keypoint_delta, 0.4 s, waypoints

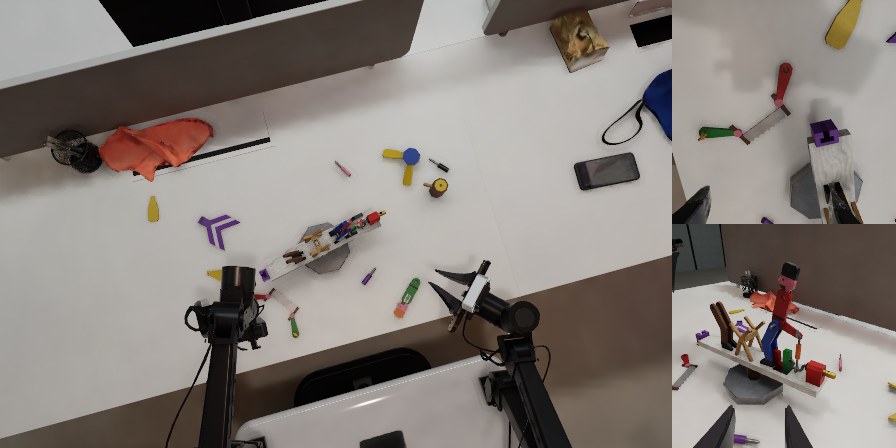R 220 1147 67, -87 6 49, 50 1 87, 28. L -184 1161 15, 0 99 12, -26 -12 96, 63. Camera 1353, 0 99 16, 100 0 0

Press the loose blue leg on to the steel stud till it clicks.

R500500500497500496502500504 L496552555522507489558487492
